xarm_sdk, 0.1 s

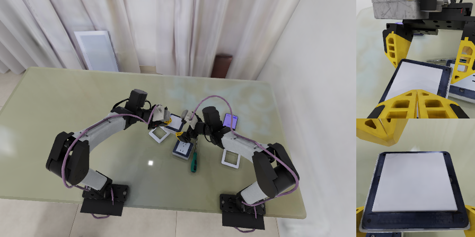R 308 -9 121, 28 82 -50, 95 -32 0, 86. L 306 51 170, 15 -86 -48, -98 -5 -21, 0. Camera -104 -5 914, 50 2 -87, 8 -100 3
right.set_servo_cartesian([307.9, -9.4, 120.9, 179.7, -59.8, 71.5])
right.set_gripper_position(772)
left.set_servo_cartesian([306.0, 51.2, 170.0, -156.6, -58.1, -107.3])
left.set_gripper_position(0)

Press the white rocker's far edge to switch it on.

right.set_servo_cartesian([306.0, -9.8, 118.1, 180.6, -59.2, 70.7])
right.set_gripper_position(406)
left.set_servo_cartesian([305.6, 54.2, 166.4, -159.5, -56.9, -103.9])
